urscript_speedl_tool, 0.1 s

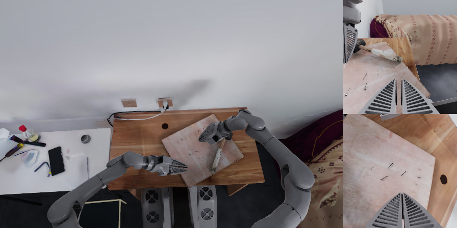R 160 1219 482, -47 88 6, -66 -40 63, 0. L 63 1211 308, 84 54 1, 2 0 -100, 11. Camera 1302, -1 88 47, 100 1 0

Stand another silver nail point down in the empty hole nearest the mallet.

speedl(in_tool([-0.029, 0.041, 0.008, 0.28, -0.48, -1.04]), a=5) # right
rq_move(255) # right
speedl(in_tool([0.000, 0.000, 0.000, 0.00, 0.00, 0.00]), a=5) # left
rq_move(230) # left
